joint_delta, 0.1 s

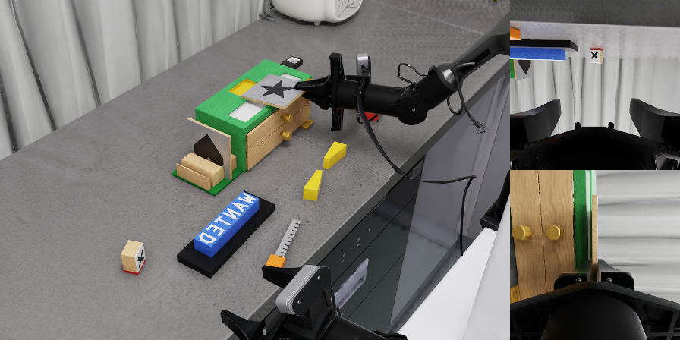R joints 21 96 -37 7 -48 88, 433 -163 122, 96 26 -11, 11 0 99, 6. L joints 0 0 1 7 12 -9, 184 303 105, 99 2 -14, -2 100 -3, 89. Camera -188 752 806, 49 -60 -63, -78 -63 0

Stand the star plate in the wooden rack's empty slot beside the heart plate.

R498463480506570491494
